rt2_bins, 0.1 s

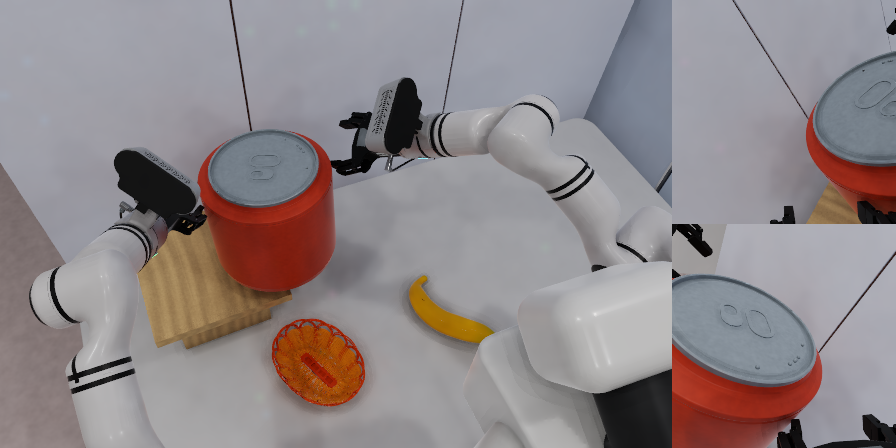R 574 6 309, 71 40 -58, 69 -57 45, 61. L 562 272 314, 74 -35 -57, -64 -61 -46, 61. Camera -48 276 998, 56 -23 -80, -39 -92 0

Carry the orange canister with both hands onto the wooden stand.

0 126 139 127 128 129 129 0 127 140 128 129 127 128 0
